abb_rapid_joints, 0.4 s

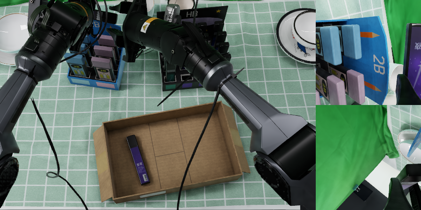R joints 38 120 -109 23 24 104, 472 104 226, 59 65 -48, -73 18 -66, 40. L joints -21 106 -99 24 51 -112, 494 174 221, 67 4 -74, 74 -18 65, 22. Camera 4 -2 851, 39 2 -92, 1 -100 -1
T_ROB_R: MoveAbsJ [37.5,120.5,-108.5,22.7,23.7,104.4], vmax, fine, tool0;
T_ROB_R: g_MoveTo 39.6;
T_ROB_L: MoveAbsJ [-21.5,106.2,-99.3,23.6,50.6,-112.1], vmax, fine, tool0;
T_ROB_L: g_MoveTo 21.9;

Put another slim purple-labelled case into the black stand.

T_ROB_R: MoveAbsJ [37.1,124.6,-113.0,23.7,24.3,103.3], vmax, fine, tool0;
T_ROB_R: g_MoveTo 39.1;
T_ROB_L: g_MoveTo 0.0;
